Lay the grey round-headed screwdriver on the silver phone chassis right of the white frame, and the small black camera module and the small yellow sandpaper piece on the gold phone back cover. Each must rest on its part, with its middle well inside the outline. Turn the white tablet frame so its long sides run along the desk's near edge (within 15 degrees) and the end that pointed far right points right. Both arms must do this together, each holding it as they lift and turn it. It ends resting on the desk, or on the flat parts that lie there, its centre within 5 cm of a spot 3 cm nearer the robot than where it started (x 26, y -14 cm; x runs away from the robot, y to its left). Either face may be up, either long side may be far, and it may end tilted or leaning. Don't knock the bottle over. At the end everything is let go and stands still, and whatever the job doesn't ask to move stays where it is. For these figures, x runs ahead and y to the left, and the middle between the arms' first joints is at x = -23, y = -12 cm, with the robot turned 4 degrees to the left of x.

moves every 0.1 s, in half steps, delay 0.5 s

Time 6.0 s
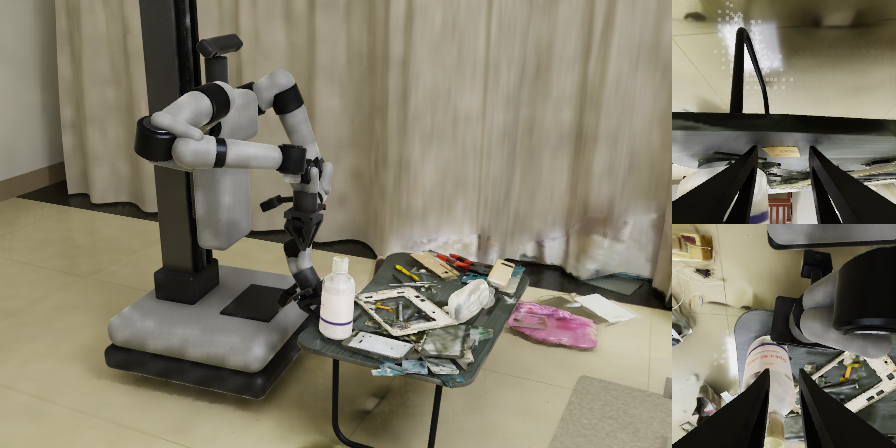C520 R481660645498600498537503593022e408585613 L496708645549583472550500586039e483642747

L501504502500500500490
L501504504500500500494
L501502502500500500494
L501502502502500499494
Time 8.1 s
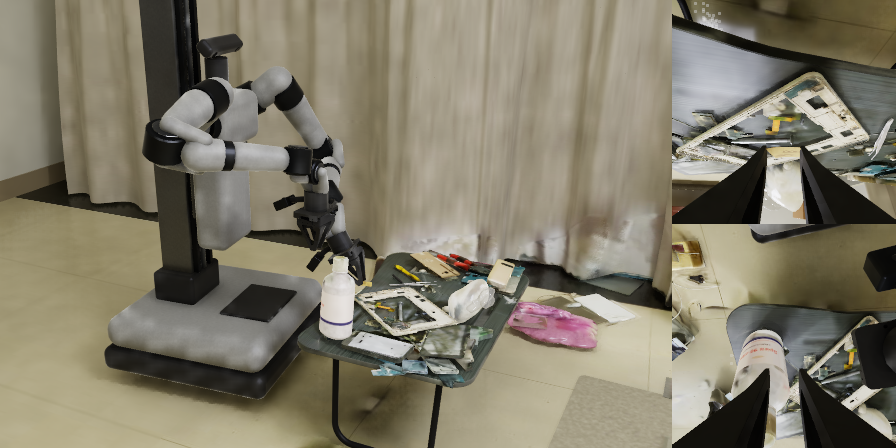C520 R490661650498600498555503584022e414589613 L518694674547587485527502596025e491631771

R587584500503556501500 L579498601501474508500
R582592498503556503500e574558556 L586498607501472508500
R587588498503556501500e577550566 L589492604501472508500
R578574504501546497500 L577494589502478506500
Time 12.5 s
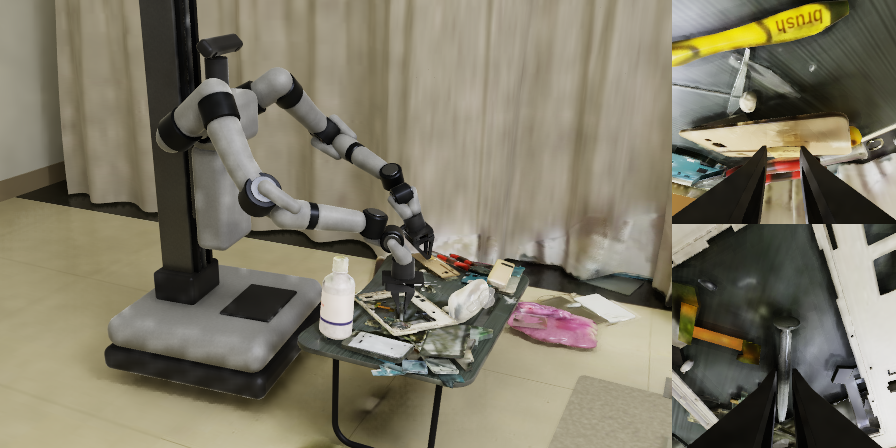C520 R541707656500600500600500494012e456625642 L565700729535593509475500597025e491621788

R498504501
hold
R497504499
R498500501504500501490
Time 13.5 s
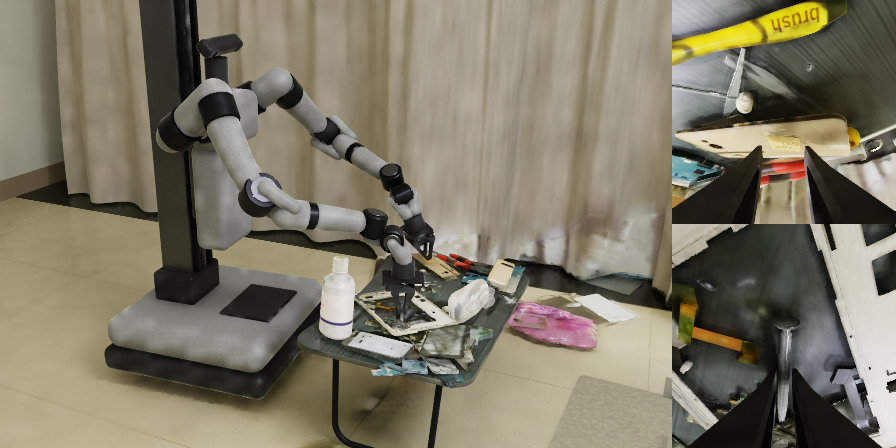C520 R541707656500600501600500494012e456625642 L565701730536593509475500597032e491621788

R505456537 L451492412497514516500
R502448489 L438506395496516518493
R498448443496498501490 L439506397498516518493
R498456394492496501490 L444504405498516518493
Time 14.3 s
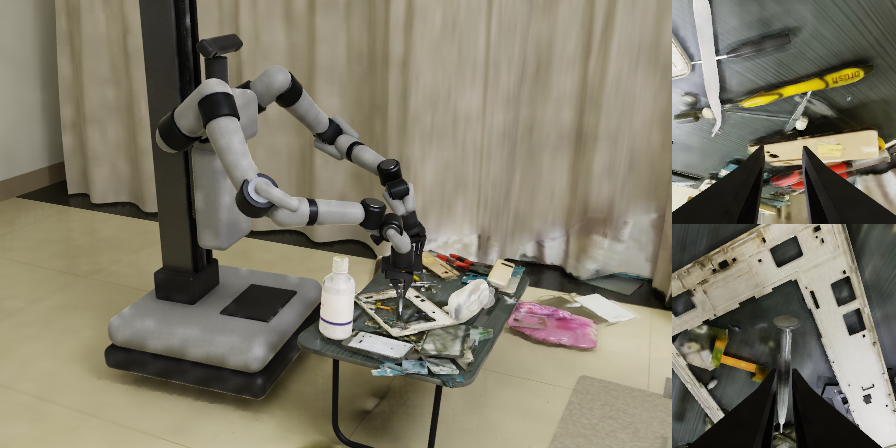C520 R541700663501599510600499494012e455624639 L555695713526597505483499599027e494621782

R459490381492496501490 L443502402498516518500
R457496392492496501490 L450506414499514515500
R461500406494498500490 L458510426498512511500
R478508444 L474522458500508506500e505490456
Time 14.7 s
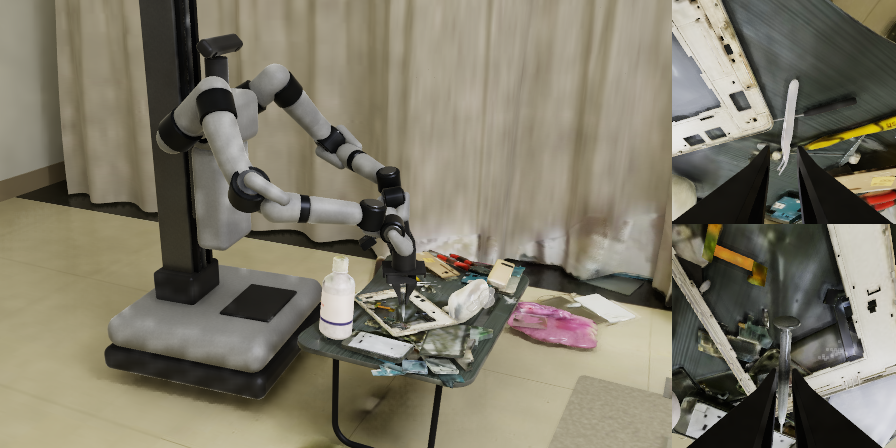C520 R539695641501600506600499498012e451618632 L544696694514599502493499600020e496625771

R492512473 L487528481e504488471
R501512496 L501522497
R503508503 L505512496
R507500502 L502504495
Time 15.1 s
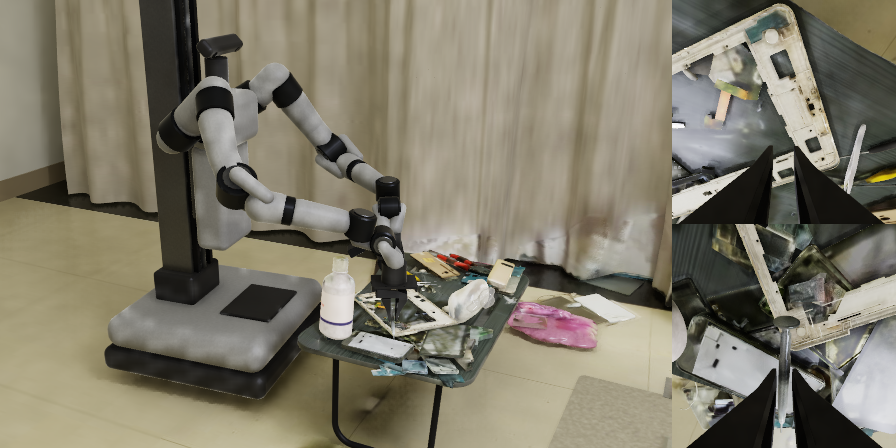C520 R531695619499600501600501502012e445615626 L534698676503600500503500600016e497628757

R506496500 L501500496
R506494500
R504494501
R504494501
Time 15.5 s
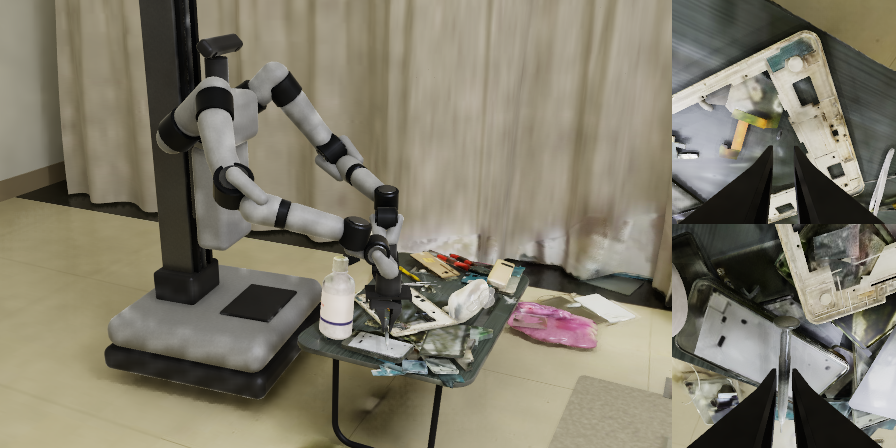C520 R528697613499600500600501501012e444615625 L531703673500600501505499600016e497627752

R504494501
R504494501
R504496499
R502496499
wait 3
R501504502 L500504500
R498508501 L499508498500498500500
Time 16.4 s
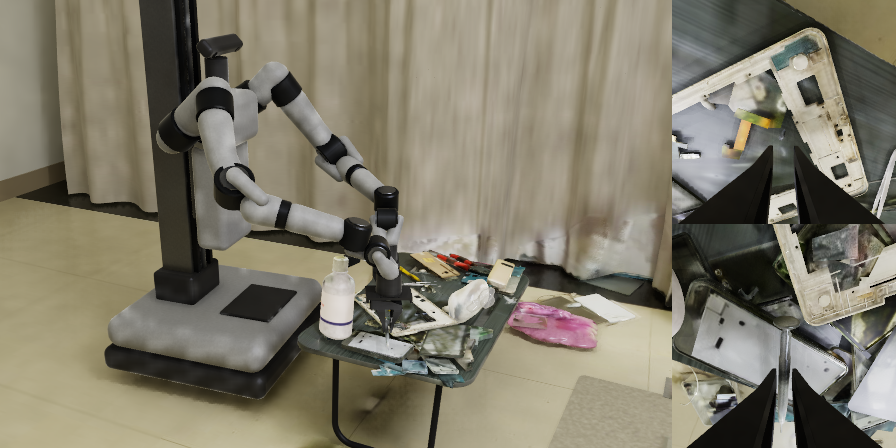C520 R529698613499600500600501501012e444615626 L531703673501600500505500600016e497627751

R496516501 L499512498501494502500
R494524502 L499516496499494503500
R491530505 L499520498
R491530505 L501518497
R494520502 L499514498
R496514501 L499510498
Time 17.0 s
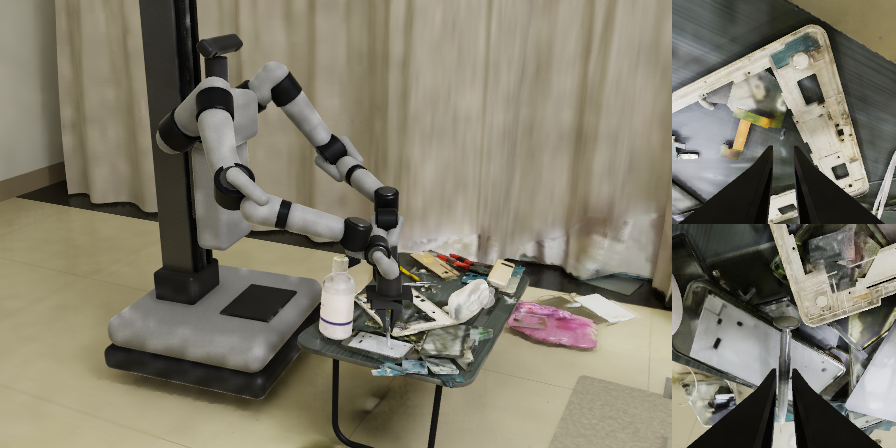C520 R529698613500600500600500502012e444615626 L531704673501600501505499600016e497627751

R498508501 L499506498
R498504501 L500504500
hold
R498504501
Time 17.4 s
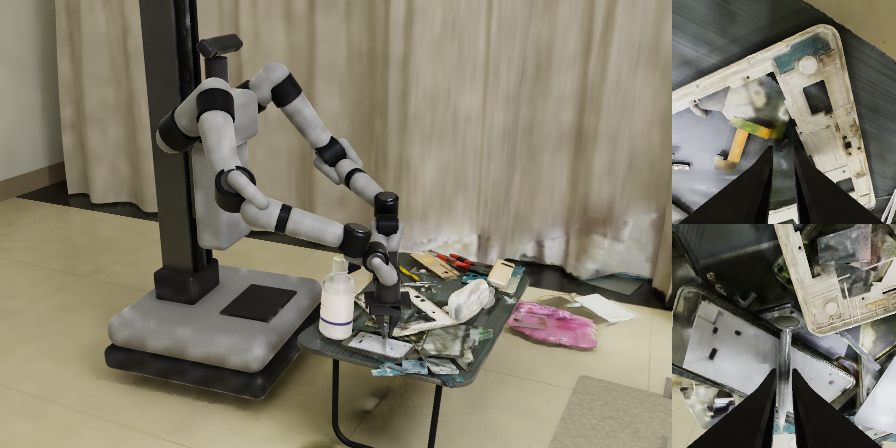C520 R528702614500600500600500502012e445617627 L532708672500600501502499600016e496629749

R498504501500500500514
R498502501500498500511
R498502501500498500510
hold
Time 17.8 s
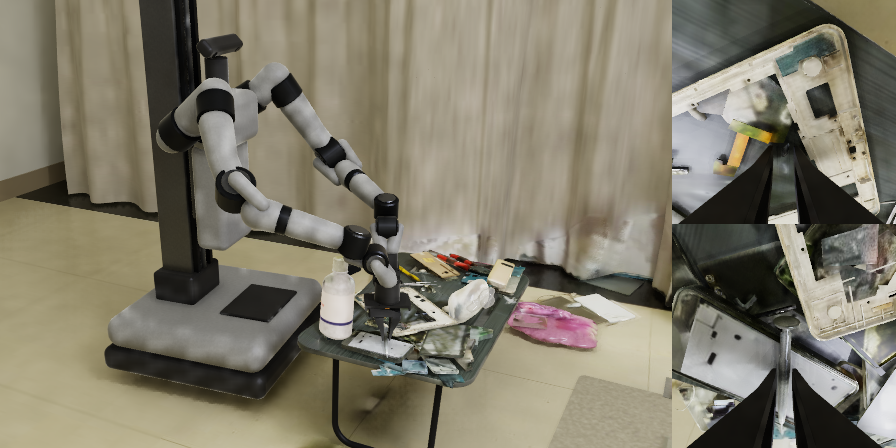C520 R528703614500600500600500502012e445617627 L531709672500600500503500600015e496629749

hold
hold
L500502500500498500490
L500502500500498500490
hold
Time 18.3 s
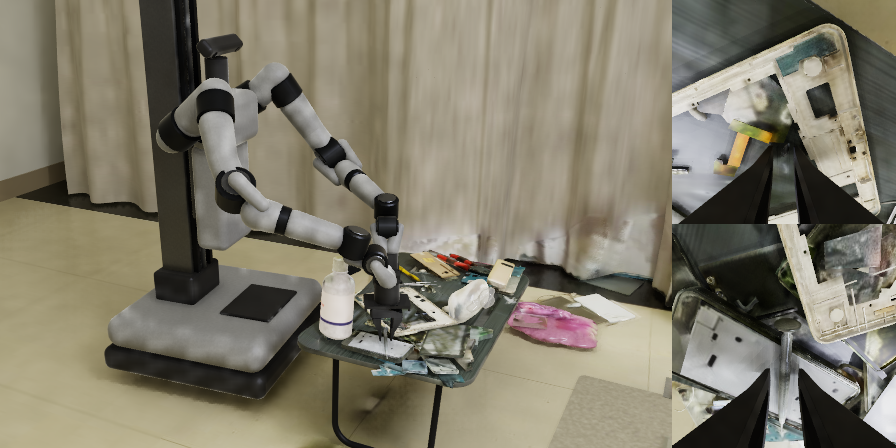C520 R528703614500600500600500502021e445617627 L532709672500600500503500600015e496629749

hold
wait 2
R502492499
R502484499
R504464501 L501490502
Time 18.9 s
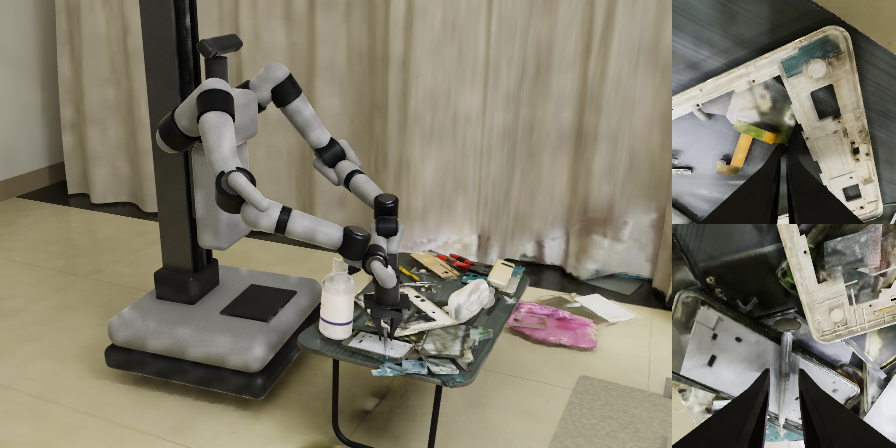C520 R528703614500600500600500502021e445617627 L531709672500600499503501600004e496629749

R503452501 L501480504
R502454516496492508500 L508456510
R498466530496484512500 L514438516501498497500
R496482555497478516500 L546436549501492491500
R497486569497474516500 L567444578500488489500e520452565
R502486576497472516500 L583464606505482490500e516452569
R501486572497472516500 L591472609504482488500
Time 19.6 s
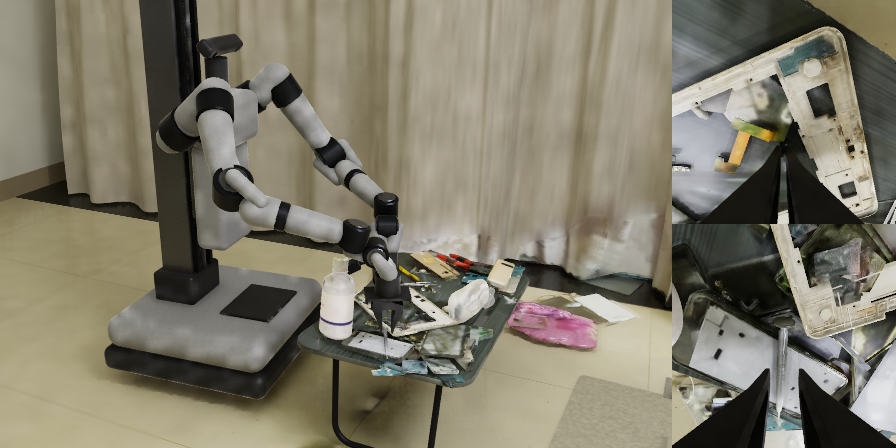C520 R529698615500600500600500504021e444616626 L531707672499600500502500600004e496628751

R500492559497476514500 L583482600500484489500
R500498551497478514500e534482522 L581490600501486491500
R501508532497488510500e529482521 L587492605501486491500
R505512513 L590494608502484489500
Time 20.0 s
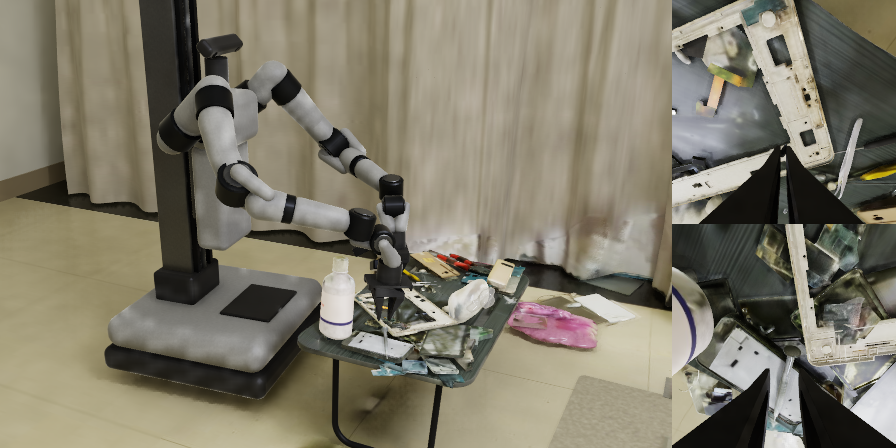C520 R527695626490599497598511519021e446613627 L540697683504600501496500600004e499623760

R507510502 L577496593502486489500
R502510499 L562500575501488491500
R503504503 L537504542501494496500
R503502503e511484507 L517508517
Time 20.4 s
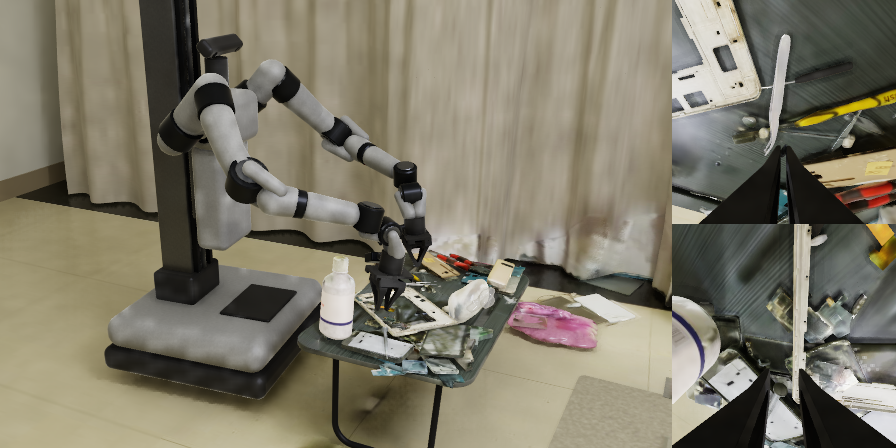C520 R526696637481598493592521534021e451613630 L557695703510599502484500599004e500618770

Re513480506 L502506495
R503494501 L501502491
R511486502 L503498497
R508492504 L502496499
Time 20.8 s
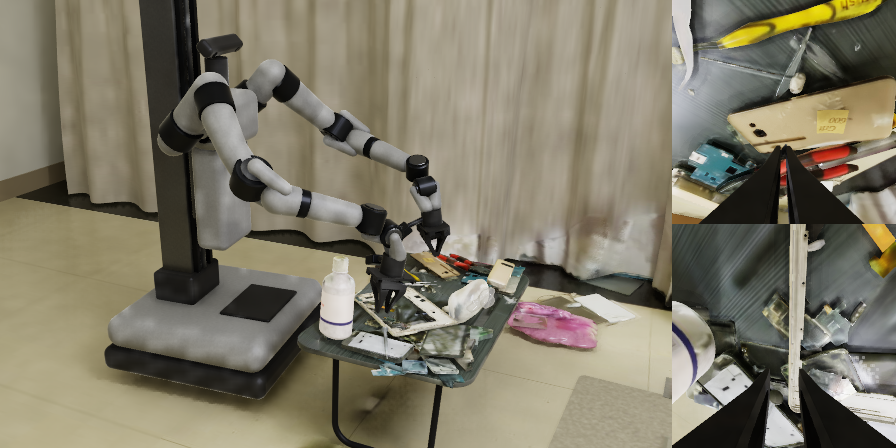C520 R527698637480598492592521534021e453612632 L571696721516599505475500597004e500615773

R503496501 L501496497
R501498502 L501496497
L501496497
L501496497
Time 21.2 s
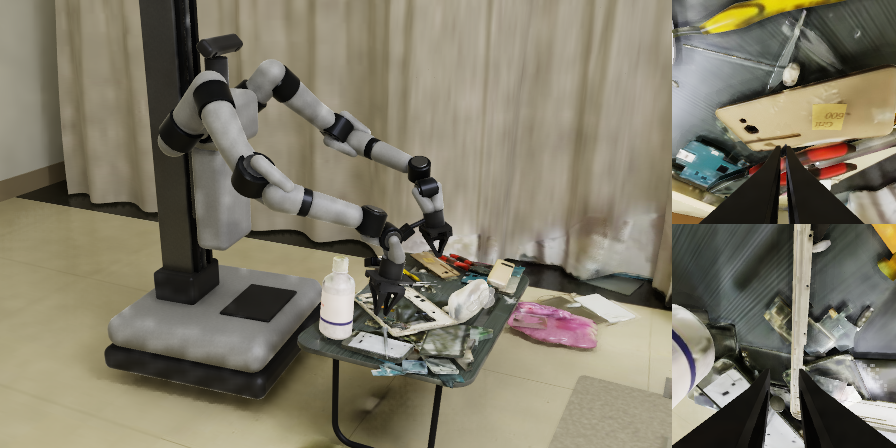C520 R526699637480598492591522534021e454611633 L572697722517598505475500597004e500616772

L501496497
hold
hold
L499502498
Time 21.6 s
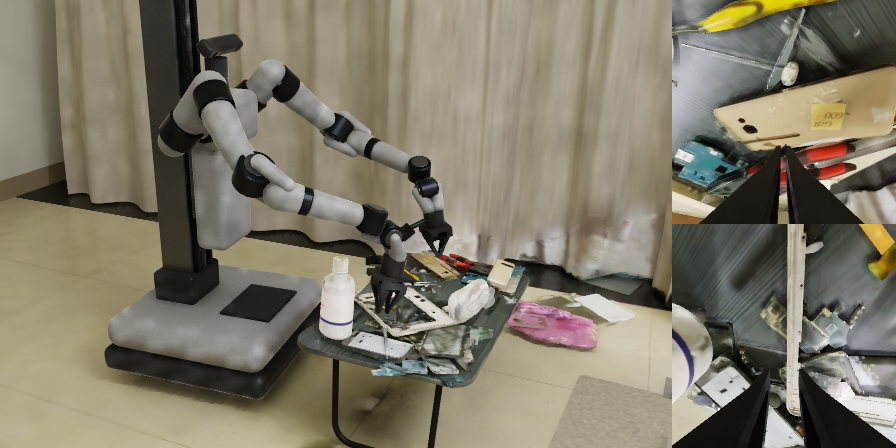C520 R527698638480598492592521534021e455610633 L573697723517598505475500597004e500616772

L499506498
L501514497
L499524498
L496530501
L496530501
L498518501
L497512499
L500506500
L500506500
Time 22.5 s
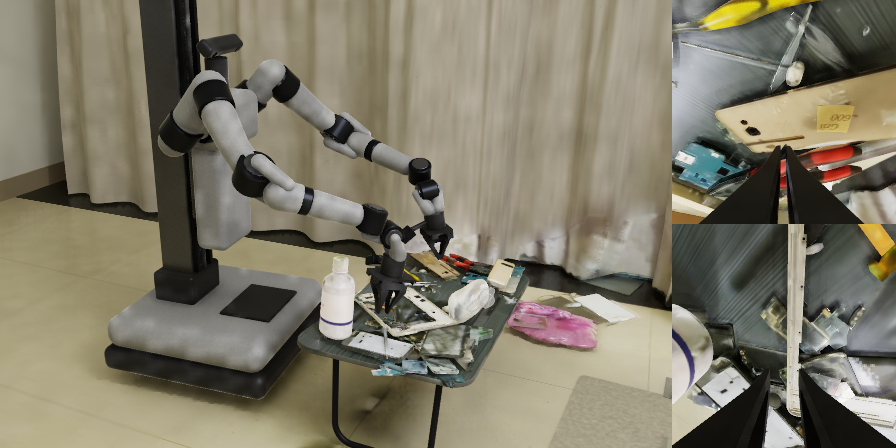C520 R527698638480598492591521534021e455610633 L573699722517598504475500597004e500616771

L499504503500498500512
L499504503500498500512
L498504501500500500509
hold
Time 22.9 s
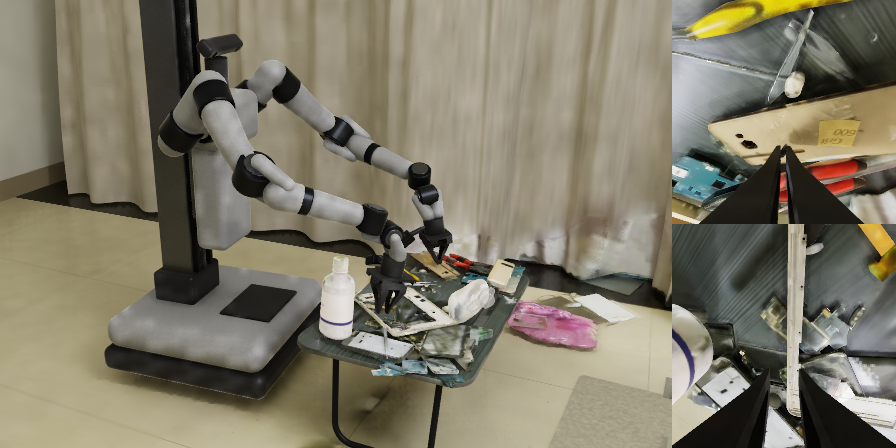C520 R527698638480598492591521534021e455610633 L573702722517598504475500597004e500618769

hold
hold
hold
L500490500
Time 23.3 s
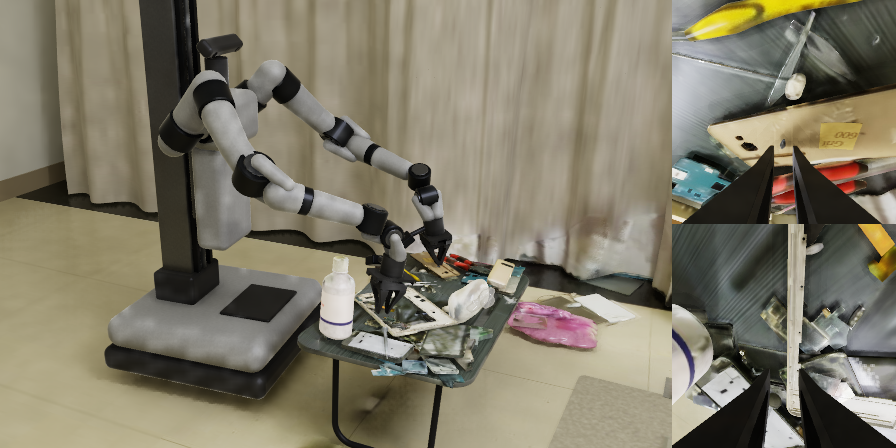C520 R527698638480598492591521534021e455610633 L573703722517598504475500597014e500618769

L501478502
L498462494501492502500
L495454487499486503500
L487462460492466503508
L479482444491446505508
L465500432488438509511
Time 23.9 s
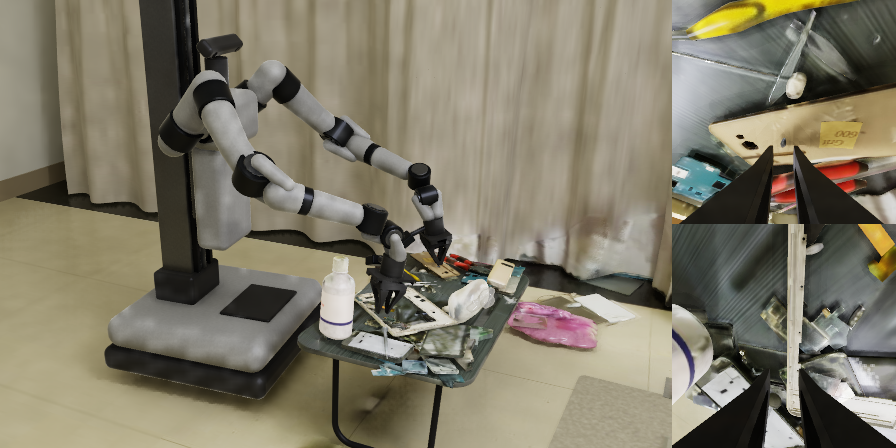C520 R527698638480598492591521534021e455610633 L573702722517598504475501597015e500618770

L455510423487438511507
L458506420486438509510
L464500417486438509507
L463498416486438509510
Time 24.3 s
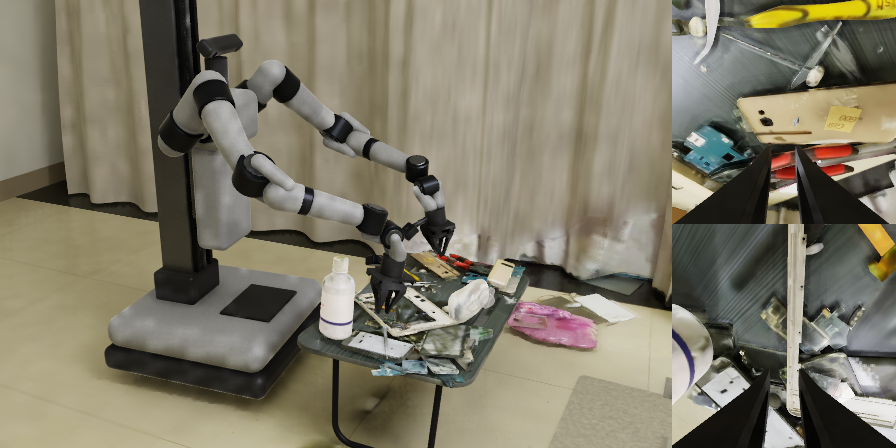C520 R527698638480598492591521534021e455610633 L573693717516599504456504590020e499617772

L464498417486438509507
L464500419486438507510
L467502422486436509507
L467502422486436509510
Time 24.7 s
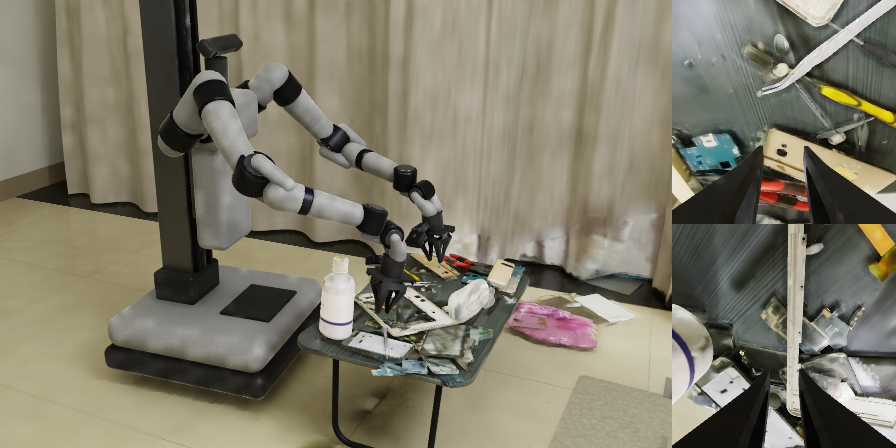C520 R527698638480598492591521534021e455610633 L567694704510599501419508558032e498624766

L472496419486434507507
L476500428487448505508
L476510441489460504505
L484524468495476504500
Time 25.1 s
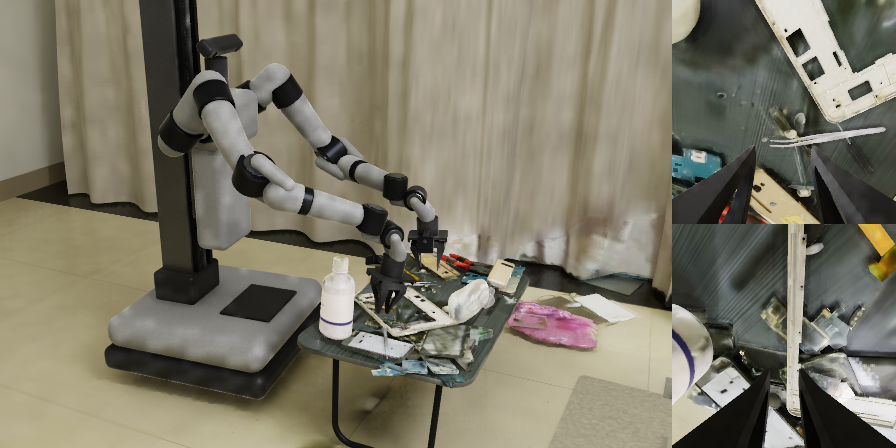C520 R527698638480598492591521534021e455610633 L561694689506600495401507514044e496629752

L489534487499490504500
L496526495
L499518498
L499506496
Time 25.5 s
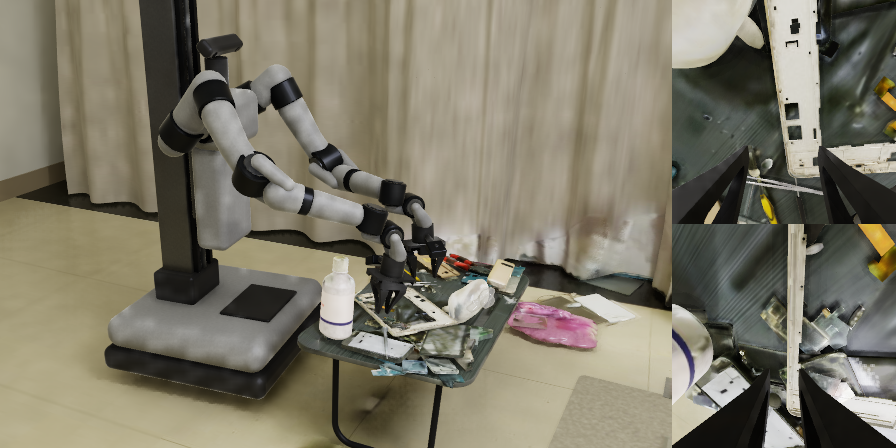C520 R527698638480598492591521534021e455610633 L556694675506599487404502472054e492631735

hold
hold
hold
R500504500 L499506498
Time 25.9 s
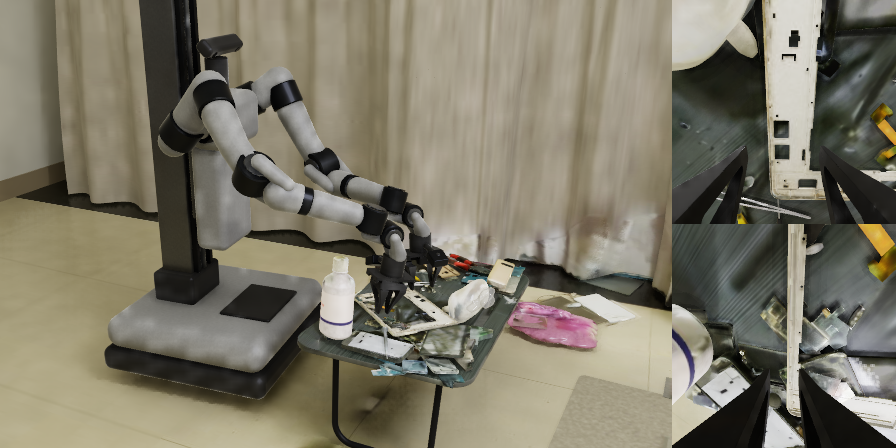C520 R527698638480598492591521534021e455610633 L555699673505599487407500464055e490632729

R500510500 L499512498
R500524500 L497524499
R500534500 L495532498
R497538503 L492534496
R496536506 L494532496
R498526505 L497522497
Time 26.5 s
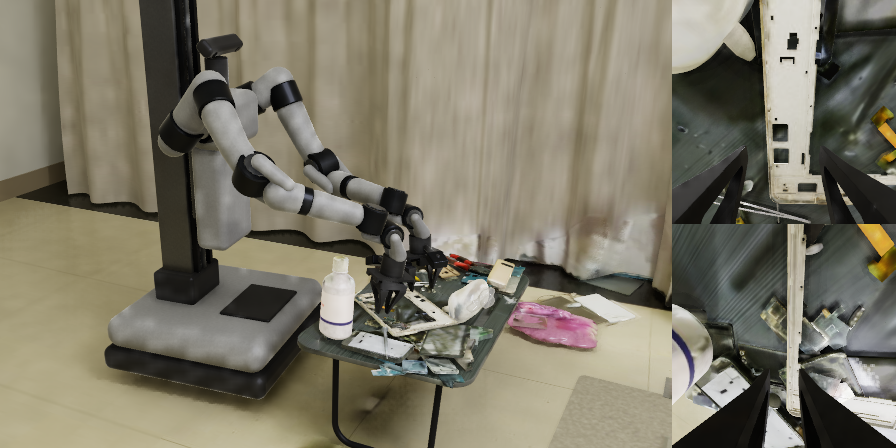C520 R527698638480598492591521534021e455610633 L555700672505599487407500464055e489632728

R499518503e508500510 L497512497
R498510501e506496506 L499506496
R497504499
hold
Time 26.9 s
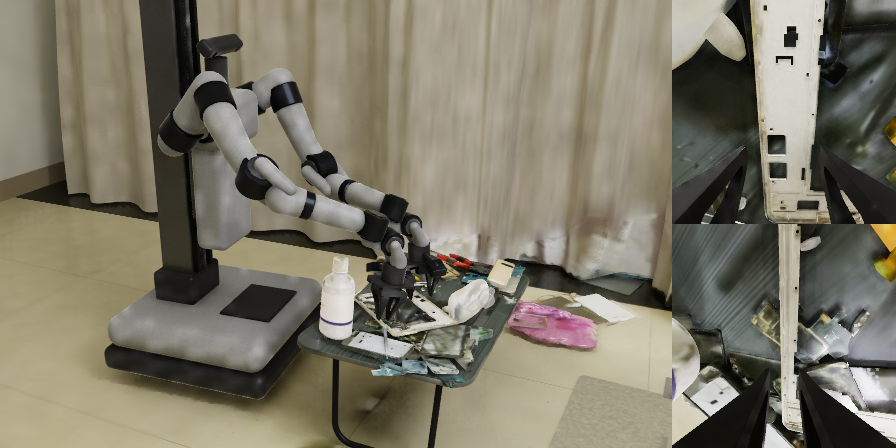C520 R527703638480598492592521534021e456612635 L554706672505599487407500464055e488633726

hold
R500502500500498500485 L500500500500502500478
R500502500500498500485 L500500500500502500478
R500500500500498500494 L500498500500502500488
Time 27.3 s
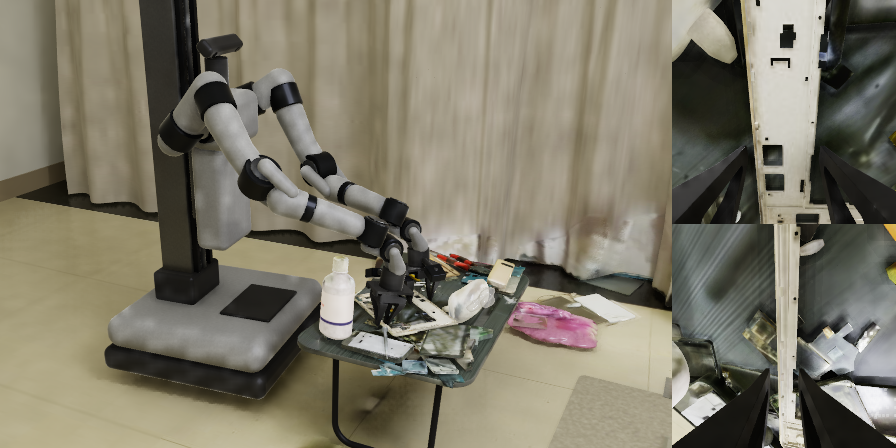C520 R527707638480598492592522534021e457613637 L554708672505599487407500464055e488633725

R498500501500498500495 L502498499499500498493
R498500501500498500495 L501500502500500500493
L500500500500502500493
hold
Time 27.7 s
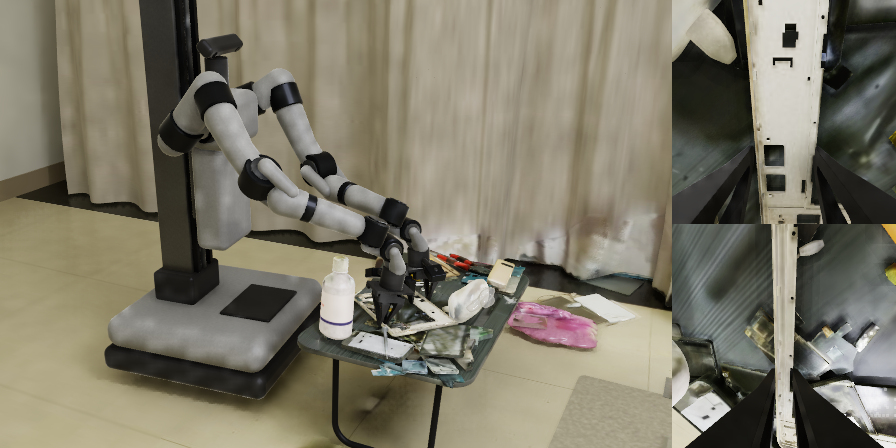C520 R527707638480598492591521534012e457613637 L554708672505599487407500464043e487633725

hold
hold
hold
R500494500 L500494500
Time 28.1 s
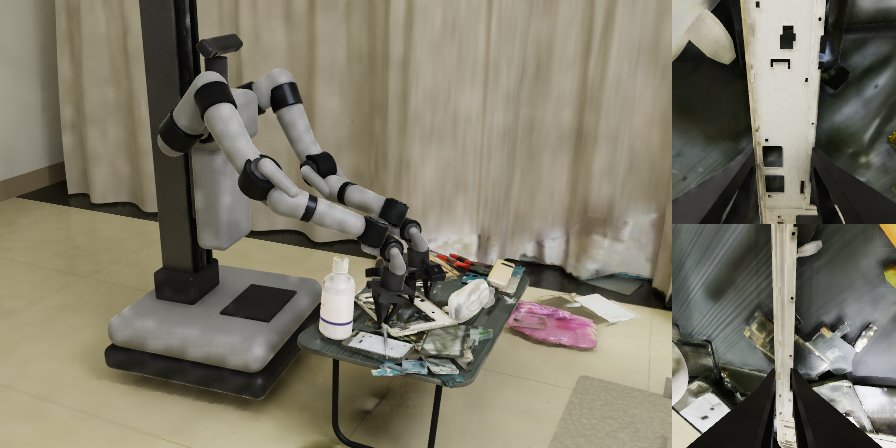C520 R527707638480598492591521535012e458613637 L554708672505599487407500464041e487633725

R500486500 L502486499
R501470497 L501468497
R501454497 L501456497
R495454504498512501490 L505456496499508498490
R488462513498522501490 L508464497497518499490
R474478529498534501490 L509480501498530501490
R468488539498540501490 L509490501498540501490
